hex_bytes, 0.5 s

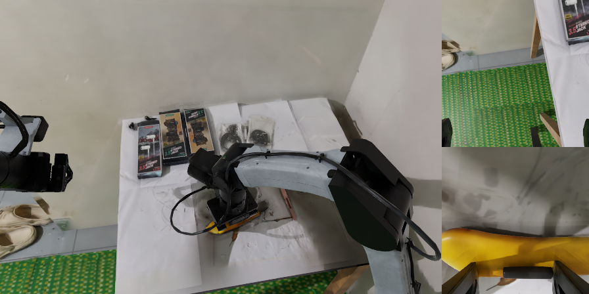R 26 712 323, 0 100 -1, 90 0 44, 55. L -347 495 321, -4 87 49, 100 4 1, 97. Camera 742, 0 79 62, 100 0 0

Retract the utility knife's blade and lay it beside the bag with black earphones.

8008017B97FB811809D4B80080080080080080000A
